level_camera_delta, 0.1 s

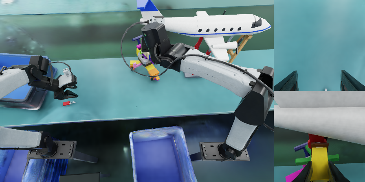R 62 429 522, -6 34 94, 100 2 5, 20. L -319 623 354, 57 81 16, 29 -1 -96, 52. Camera 714, -1 87 49, 100 1 0

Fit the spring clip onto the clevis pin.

R500500500500500500497 L464501495504505512499
